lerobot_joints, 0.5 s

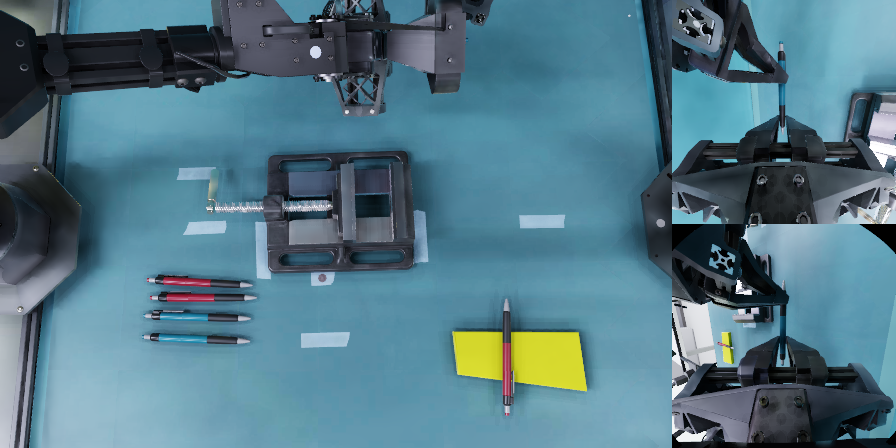R joints -47 22 1 35 77 -52, 225 -97 126, -47 33 -82, 86 -1 -50, 9. L joints 15 24 -4 32 49 1, 216 -28 120, 49 -26 -83, -87 -1 -50, 9. Camera -156 1 782, 22 3 -98, -1 -100 -4
{"right_j1.pos": -46.8, "right_j2.pos": 21.7, "right_j3.pos": 1.4, "right_j4.pos": 34.8, "right_j5.pos": 77.5, "right_j6.pos": -52.1, "right_grip.pos": 13, "left_j1.pos": 15.0, "left_j2.pos": 24.1, "left_j3.pos": -3.6, "left_j4.pos": 31.7, "left_j5.pos": 48.8, "left_j6.pos": 1.2, "left_grip.pos": 12}

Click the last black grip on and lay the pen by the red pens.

{"right_j1.pos": -46.7, "right_j2.pos": 21.7, "right_j3.pos": 1.5, "right_j4.pos": 35.0, "right_j5.pos": 77.4, "right_j6.pos": -52.4, "right_grip.pos": 0, "left_j1.pos": 14.9, "left_j2.pos": 23.0, "left_j3.pos": -2.1, "left_j4.pos": 32.0, "left_j5.pos": 48.2, "left_j6.pos": 0.5, "left_grip.pos": 0}
